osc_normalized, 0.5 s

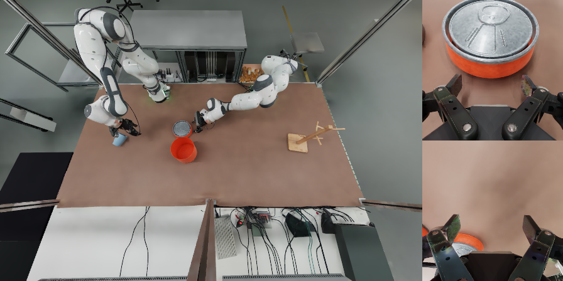R 434 -585 144, -11 27 -96, -82 -57 -7, 84. L 354 -159 27, 12 -75 -65, -98 -19 4, 84. Camera 856 24 1067, -34 -1 -94, 0 100 -1

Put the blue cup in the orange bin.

[0.161, -0.708, -0.036, -0.191, -0.128, 0.357, -0.99, -0.005, -0.004, 0.001, 0.000, 0.000, 0.000, -1.00]
